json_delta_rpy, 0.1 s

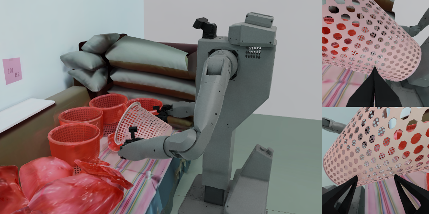R 437 -19 232, 5 98 -19, 97 -9 -22, 89. L 416 234 242, 9 -98 -19, -98 -13 16, 0. Camera -275 1617 1016, 35 -87 -34, -93 -38 0

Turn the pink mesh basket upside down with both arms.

{"right": {"position": {"x": -0.8, "y": -0.1, "z": 0.5}, "rotation": {"roll": 2.5, "pitch": 3.1, "yaw": -0.6}}, "left": {"position": {"x": -0.6, "y": -0.4, "z": 1.4}, "rotation": {"roll": -2.6, "pitch": 3.3, "yaw": 0.5}}}
